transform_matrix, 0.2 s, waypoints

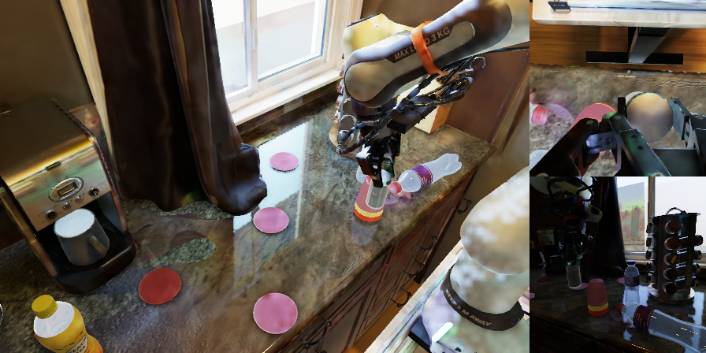R 270 -73 193, -35 -3 -94, -3 100 -2, 44. Camera -7 548 749, 55 -50 -66, -67 -74 0
matrix: -0.935 -0.035 -0.353 0.270 -0.025 0.999 -0.032 -0.073 0.354 -0.021 -0.935 0.193; gripper: 0.044

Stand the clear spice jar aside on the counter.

matrix: -0.938 -0.039 -0.345 0.247 -0.037 0.999 -0.012 -0.039 0.345 0.002 -0.939 0.125; gripper: 0.004
